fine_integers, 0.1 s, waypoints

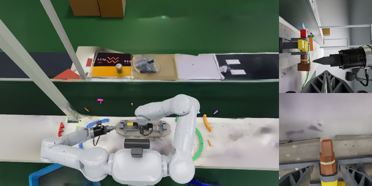R 297 -17 127, -4 1 -100, 10 99 1, 34. L 295 184 160, 25 -97 -1, -2 -2 100, 0. Camera -124 -32 1317, 53 4 -85, 3 -100 -2
29682,-1668,12727,-1589,-31005,-152,3393,29463,18379,15978,15790,1796,2227,0

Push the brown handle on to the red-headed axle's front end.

29467,-1585,12104,-1871,-30971,-108,3435,29505,18357,16062,15912,1775,2303,0
